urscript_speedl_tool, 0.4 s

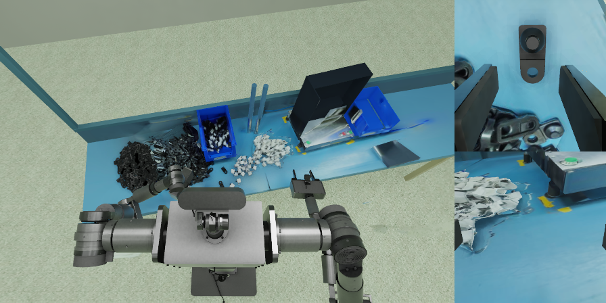R 385 1214 494, 1 36 93, 100 3 -3, 80. L -233 1281 416, 0 100 1, -46 1 -89, 34. Camera 1332, -1 89 45, 100 1 0

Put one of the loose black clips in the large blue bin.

speedl(in_tool([0.000, 0.000, 0.000, 0.00, 0.00, 0.00]), a=5) # right
rq_move(0) # right
speedl(in_tool([0.002, 0.001, 0.069, 0.00, 0.00, 0.00]), a=5) # left
rq_move(147) # left
